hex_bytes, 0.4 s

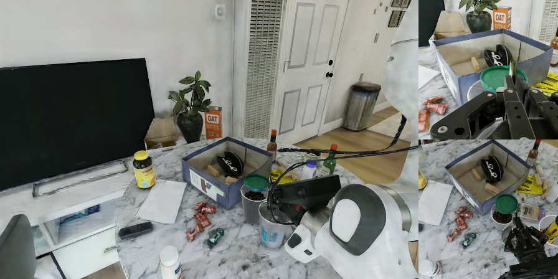R 183 411 501, -27 19 94, 96 3 27, 9. Camera 601, -1 45 90, 100 2 0

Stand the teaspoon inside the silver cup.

6E080681D800800800FF0
